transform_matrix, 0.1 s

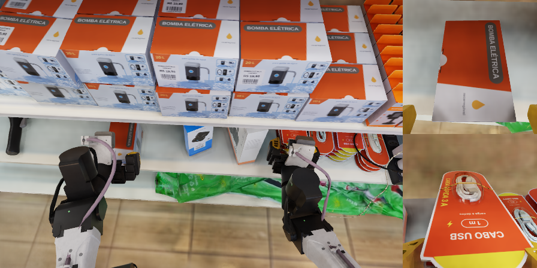R 378 -195 115, 98 -12 -17, -11 -99 6, 69. L 313 292 111, 78 5 -62, 7 -100 0, 94. Camera 49 35 756, 47 3 -88, 6 -100 0
right matrix: 0.174 -0.110 0.979 0.378 0.043 -0.992 -0.120 -0.195 0.984 0.063 -0.168 0.115; gripper: 0.069
left matrix: 0.616 0.068 0.785 0.313 0.045 -0.998 0.051 0.292 0.786 0.004 -0.618 0.111; gripper: 0.094

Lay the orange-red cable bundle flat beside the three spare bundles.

right matrix: 0.174 -0.145 0.974 0.375 0.037 -0.987 -0.153 -0.201 0.984 0.063 -0.167 0.112; gripper: 0.029
left matrix: 0.615 0.067 0.785 0.313 0.046 -0.998 0.050 0.292 0.787 0.005 -0.617 0.111
